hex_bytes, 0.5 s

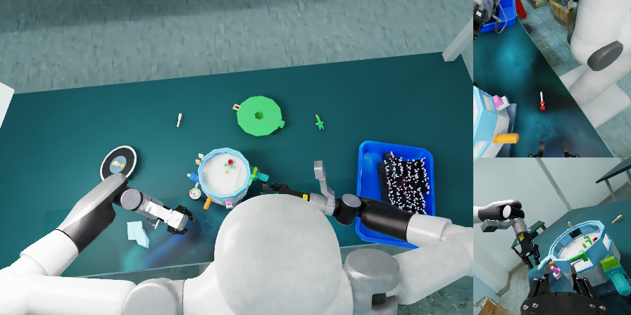R 79 1082 302, -97 -1 24, 19 57 80, 34. L -165 1139 208, 61 77 -17, -39 10 -91, 30. Camera 1260, -1 93 36, 100 1 0

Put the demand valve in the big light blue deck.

80080080080080080082C7C473CAAD8539A56C98F5
